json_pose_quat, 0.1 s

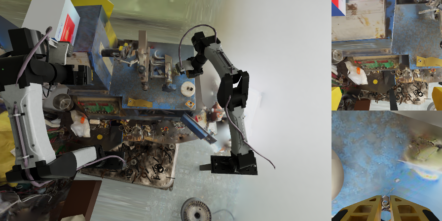R 458 -96 279, -10 32 -94, 94 33 1, 7. L 272 347 573, 48 -3 -88, -2 -100 2, 94. Camera -39 12 1132, 32 1 -95, 4 -100 1
{"right": {"position": [0.458, -0.096, 0.279], "rotation": [0.136, -0.568, -0.806, -0.102], "gripper": 0.007}, "left": {"position": [0.272, 0.347, 0.573], "rotation": [0.012, 0.969, -0.008, 0.245], "gripper": 0.094}}

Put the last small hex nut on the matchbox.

{"right": {"position": [0.459, -0.097, 0.301], "rotation": [0.125, -0.565, -0.807, -0.115], "gripper": 0.003}, "left": {"position": [0.272, 0.347, 0.574], "rotation": [0.012, 0.969, -0.008, 0.246]}}
